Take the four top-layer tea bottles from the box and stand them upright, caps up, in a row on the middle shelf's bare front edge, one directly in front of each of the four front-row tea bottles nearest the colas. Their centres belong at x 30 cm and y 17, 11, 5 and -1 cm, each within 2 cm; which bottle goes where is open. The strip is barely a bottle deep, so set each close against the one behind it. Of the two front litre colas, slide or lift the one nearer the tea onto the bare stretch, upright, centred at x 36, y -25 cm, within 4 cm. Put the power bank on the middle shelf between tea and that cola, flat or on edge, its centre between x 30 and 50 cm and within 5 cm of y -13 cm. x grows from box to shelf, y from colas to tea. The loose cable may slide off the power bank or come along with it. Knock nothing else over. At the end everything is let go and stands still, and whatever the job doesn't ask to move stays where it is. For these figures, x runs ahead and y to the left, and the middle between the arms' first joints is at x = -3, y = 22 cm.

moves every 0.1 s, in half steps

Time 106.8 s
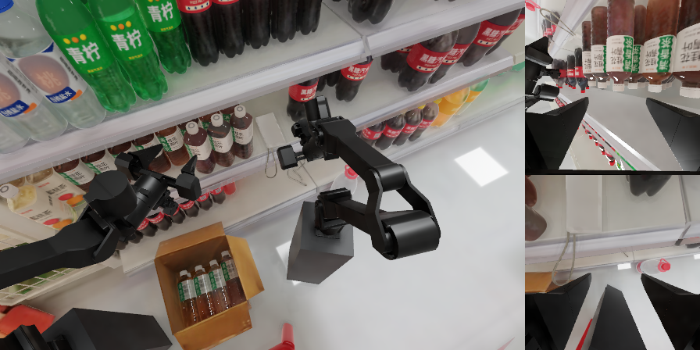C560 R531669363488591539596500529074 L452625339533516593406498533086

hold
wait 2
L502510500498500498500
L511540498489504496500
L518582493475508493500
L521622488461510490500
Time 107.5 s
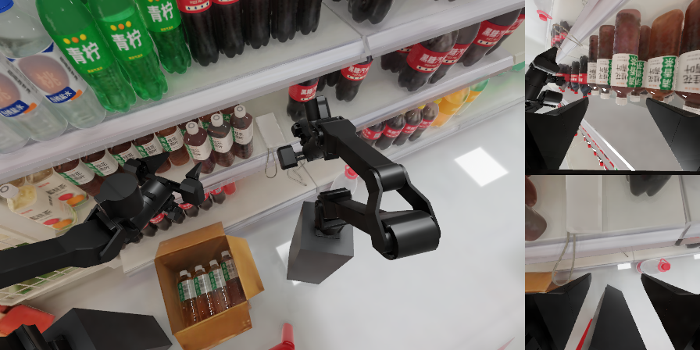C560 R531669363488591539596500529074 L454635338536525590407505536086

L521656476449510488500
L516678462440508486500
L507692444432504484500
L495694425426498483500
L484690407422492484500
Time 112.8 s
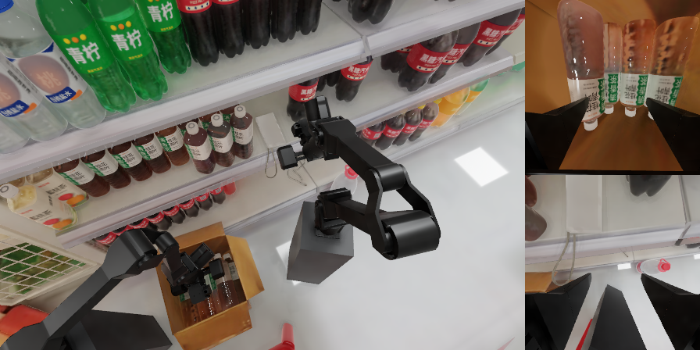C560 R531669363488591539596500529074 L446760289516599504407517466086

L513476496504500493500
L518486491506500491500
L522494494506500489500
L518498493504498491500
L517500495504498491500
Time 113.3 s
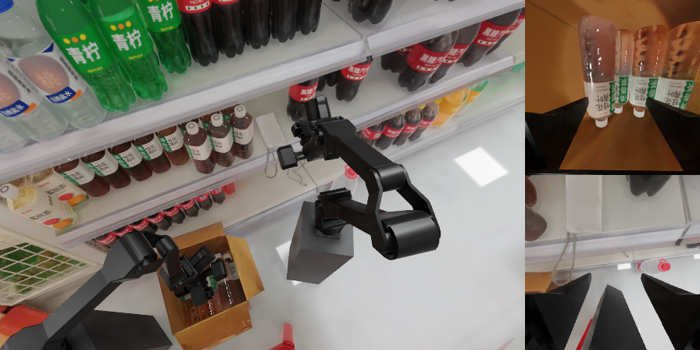C560 R531669363488591539596500529074 L451758288524597509409526467086

L515500495504500491500
L515500495504500491500
L511500494502500492500
L511500494501500494500
L511500496501500494500
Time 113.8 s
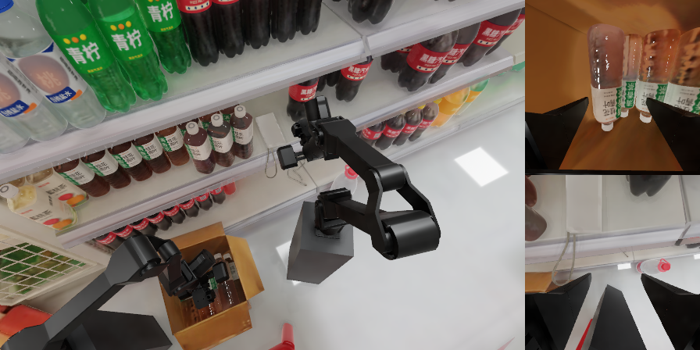C560 R531669363488591539596500529074 L454758287531595511411532468086

L509502496501500494500
L507502495501500494500
L509500498503500495500
L509498498
L505500497
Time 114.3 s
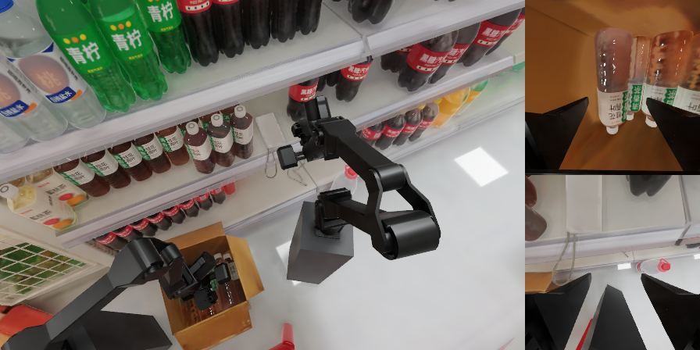C560 R531669363488591539596500529074 L457758287535593513413537469086

L504500499501500496500
L505500497
L507500497501500494500
L507500497
L507500495501500494500
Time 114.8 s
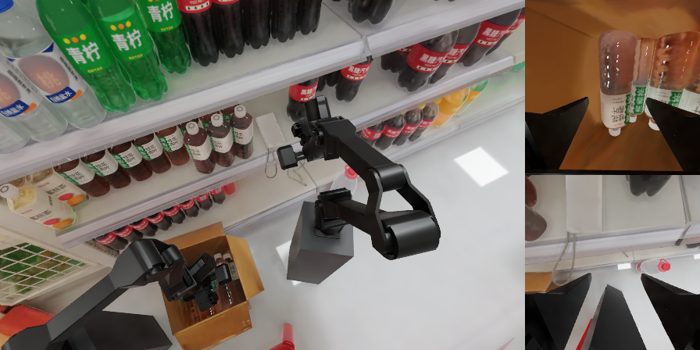C560 R531669363488591539596500529074 L459758286538591514414541469086

L507502495
L507502497501500496500
L503500496
hold
hold
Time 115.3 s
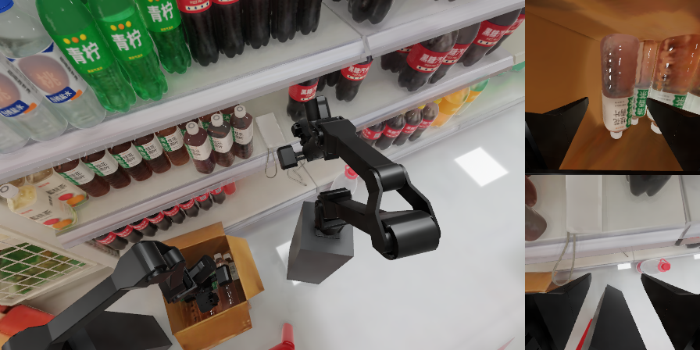C560 R531669363488591539596500529074 L460758286540590515415543469086

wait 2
L505514503
L521542506500496498500
L525550505
L514528503
L504506503
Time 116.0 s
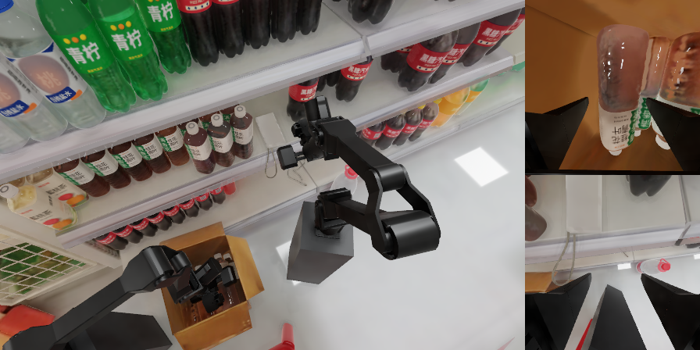C560 R531669363488591539596500529074 L463766286540590515416543467086

hold
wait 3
L500500498500500500495
L500500500500500500495
L500500500500500500490
L500500502500500500490
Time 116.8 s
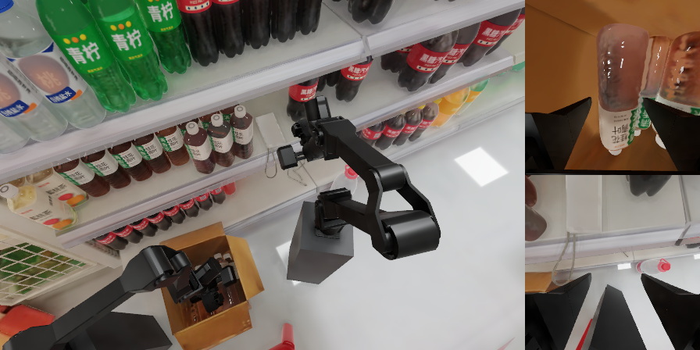C560 R531669363488591539596500529074 L463766286540590515416543467071

L498502500500500500490
L500500500500500500490
L500500500500500500490
L502500500500500500490
L500500498500500500495
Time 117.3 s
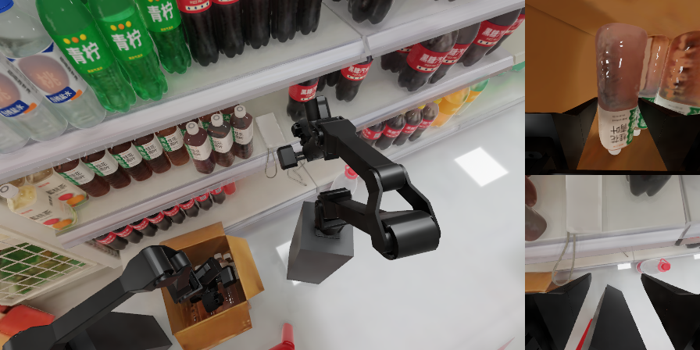C560 R531669363488591539596500529074 L462766286540590515416543467057

L500500500500500500495
L500500500500500500490
L502500500500500500495
L500500500500500500495
L500500502500500500495
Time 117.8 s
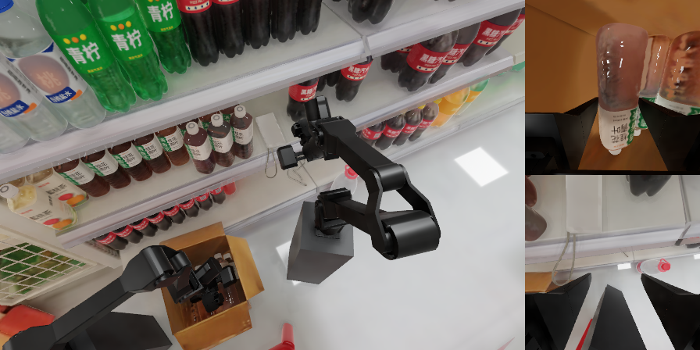C560 R531669363488591539596500529074 L463766286540590515416543468056

L500500500500500500505
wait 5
L495490497499500504500
L485472493496500509500
L483466493496500511500
L492480498
L500494502
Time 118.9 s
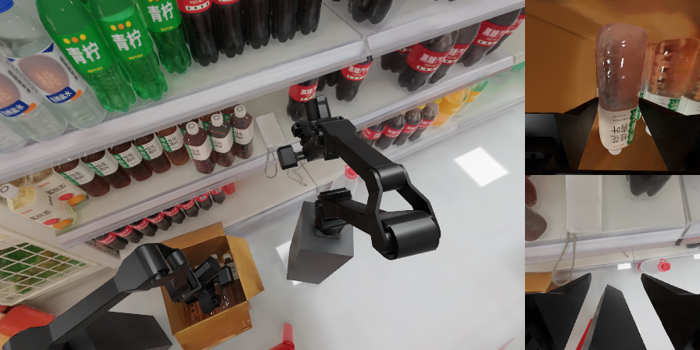C560 R531669363488591539596500529074 L459762284534593513413536466056

L504496503
L504496503
hold
L505498503
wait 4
L487504495496500507500
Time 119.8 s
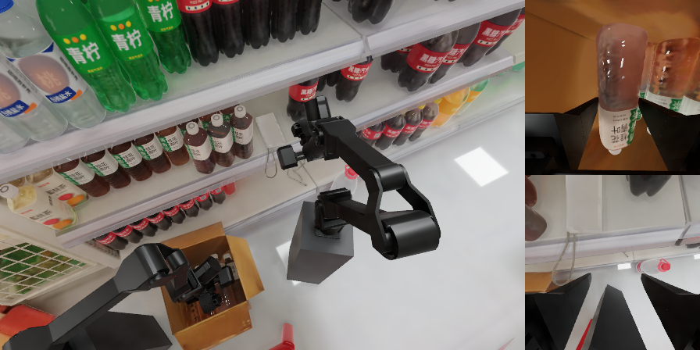C560 R531669363488591539596500529074 L459761285534593513413536466056

L459514482491500525500
L431518468484500540500
L438512471487502536500
L468504485492502519500
L494500499
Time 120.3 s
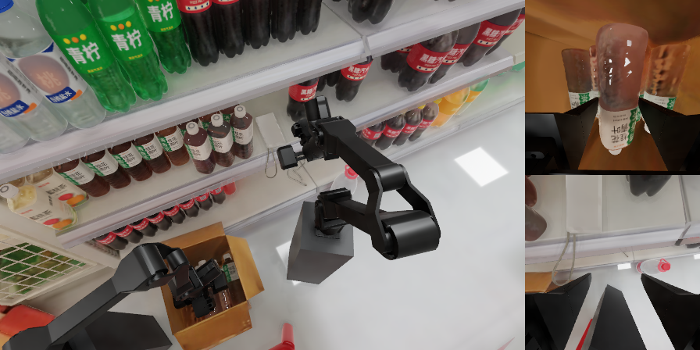C560 R531669363488591539596500529074 L449763280513599504407513465056

hold
hold
hold
hold
L498500498500498500517
L498500498500498500517
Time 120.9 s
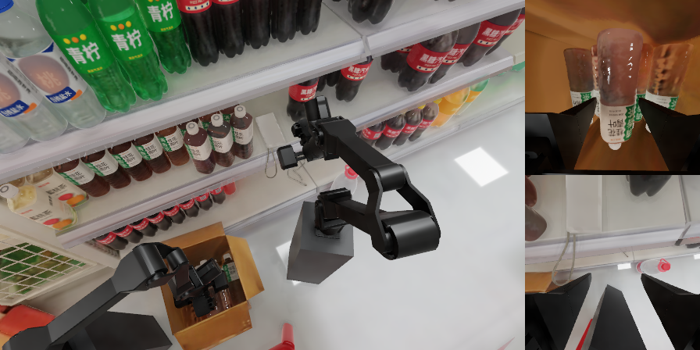C560 R531669363488591539596500529074 L449763280513599505407514465068

L502500500500500500510
hold
hold
hold
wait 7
L497498514505500503500
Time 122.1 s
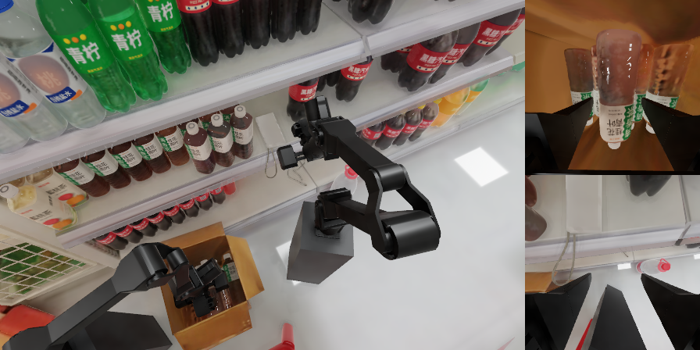C560 R531669363488591539596500529074 L449763280513599505407514465072

L487494546516498513500
L473486582528496524500
L464476601533496531500
L461474592529496530500
L475478564520498522500
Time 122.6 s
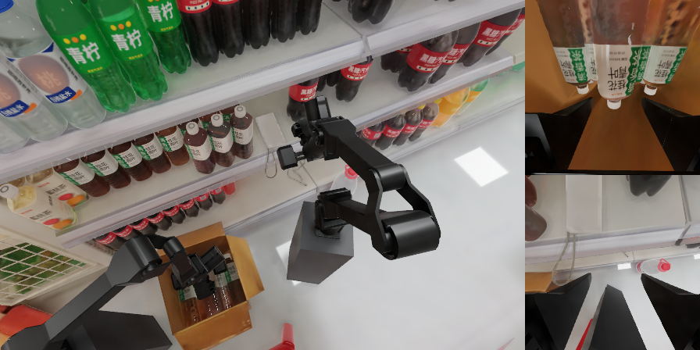C560 R531669363488591539596500529074 L442759299492596526406502465072

L488490528508500510500
L501496506
hold
hold
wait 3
L500524510
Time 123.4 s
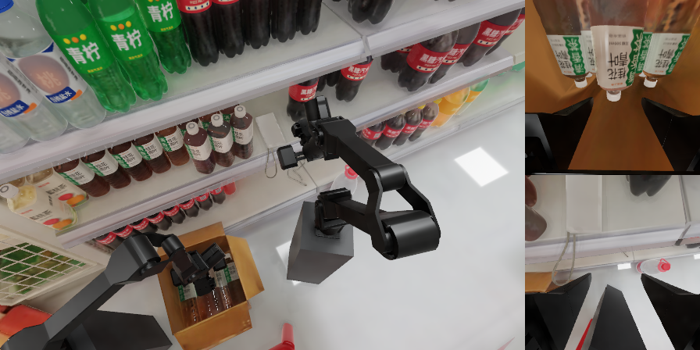C560 R531669363488591539596500529074 L441759301490596527406500465072

L501566527504498501500
L500576533
L500544518
L499512506
hold
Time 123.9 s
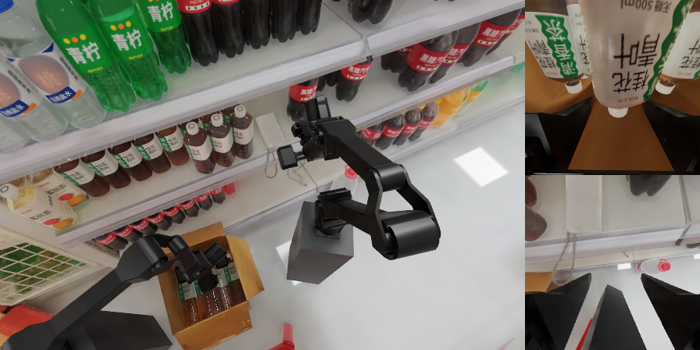C560 R531669363488591539596500529074 L441770305489595529407500464072

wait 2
L500500500500500502495
L500500500500500502495
L502500502500500500490
L500500500500500500490
L500500500500500500495
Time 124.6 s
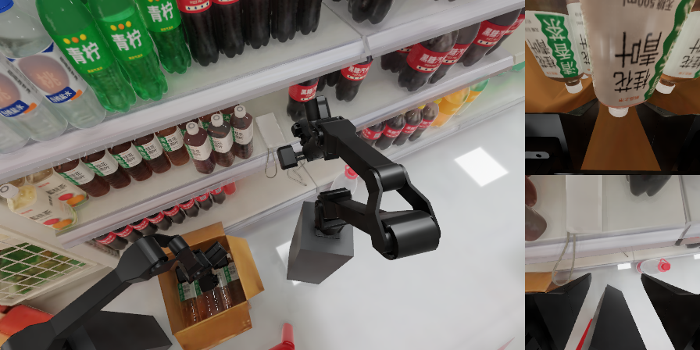C560 R531669363488591539596500529074 L441770305489595529407500464054

L500500500500500500490
L500502498500500500490
L500500500500500500490
L500500500500500500490
L500500500500500500490
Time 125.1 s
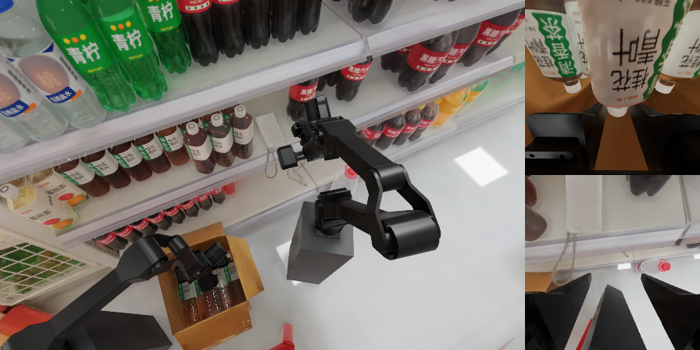C560 R531669363488591539596500529074 L441770305489595529407500464030

L502500500500500500490
L500498500500500500490
L500498502500500500490
L500500500500500500490
L502500500500500500495
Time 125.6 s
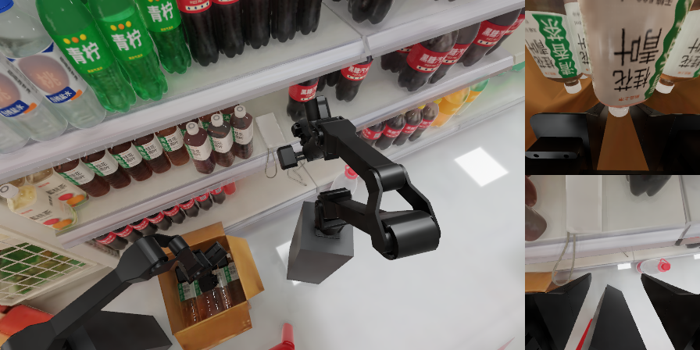C560 R531669363488591539596500529074 L441770305489595529406500465025

L500500500500500500495
L500500500500500500495
L500500500500500500505
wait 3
L502488500
L498454498
L494416489502500500500
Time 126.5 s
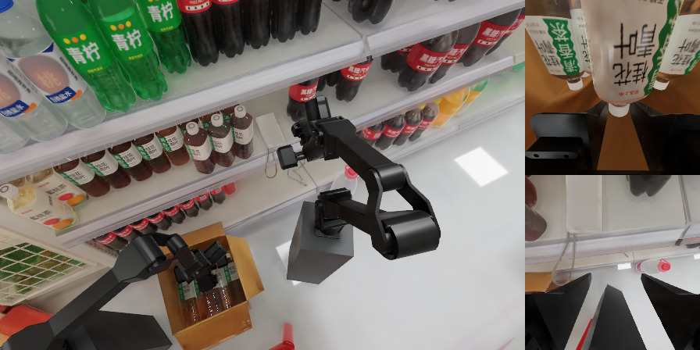C560 R531669363488591539596500529074 L441764304488595529406499465025

L491390486504500501500
L482388478504502501500
L480402478
L479438482504500503500
L489474492
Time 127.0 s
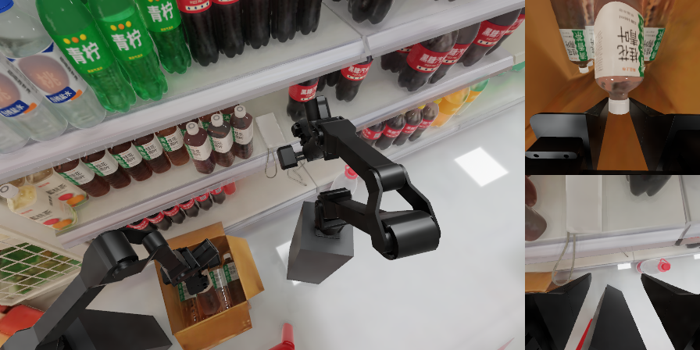C560 R531669363488591539596500529074 L438742301489594532406500465025

L495494497
hold
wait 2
L502492500500502500500
L516470501498510500500
L533442500498520500500
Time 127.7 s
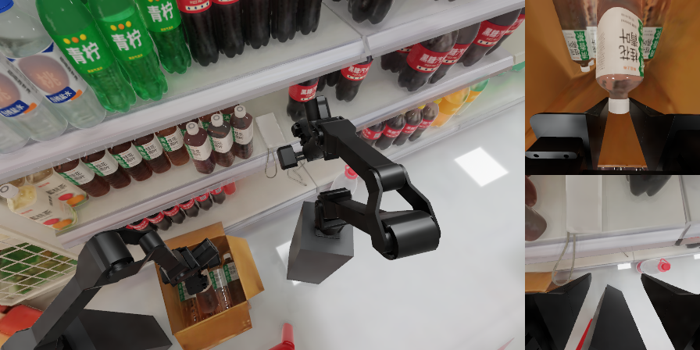C560 R531669363488591539596500529074 L440738301489594532405500469025

L545412497500528500500
L551390492500534502500
L552376486500540500500
L544370474500542500500
L535370466502542500500
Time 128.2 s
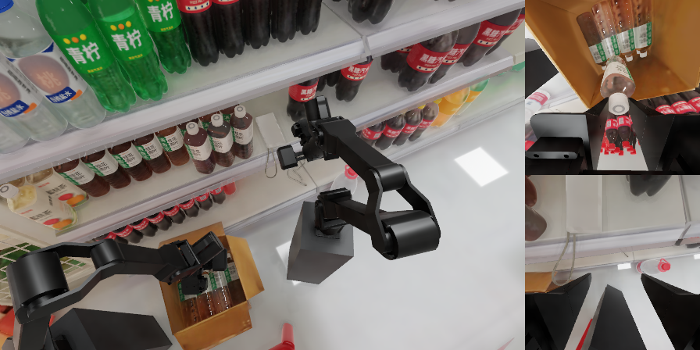C560 R531669363488591539596500529074 L451709298500594533400499500025

L523376458502542502500
L513390458502538500500
L507408465502532500500
L502434470502524500500
L500458482502516500500
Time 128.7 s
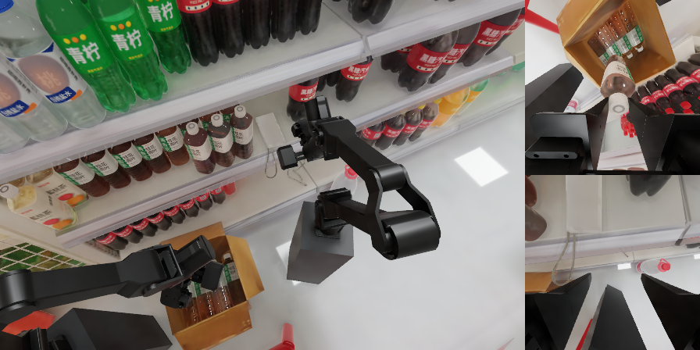C560 R531669363488591539596500529074 L454687289508594532404499528025

L500482492500506500500
L502494500
hold
L504498503
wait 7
L501494504503502496500
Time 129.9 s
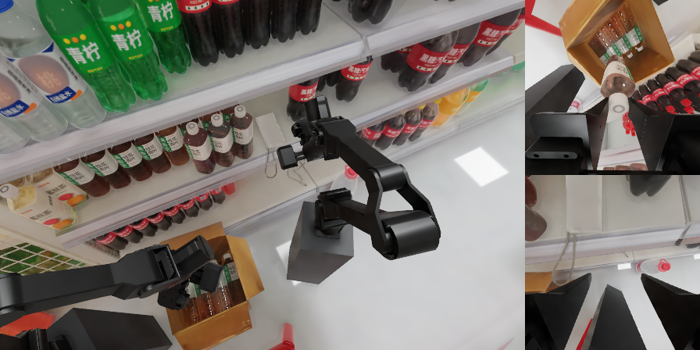C560 R531669363488591539596500529074 L454685288509594532404499529025

L506482522510502492500
L511464545520504484500
L513442566529506477500
L508420583540506473500
L502400594549504471500
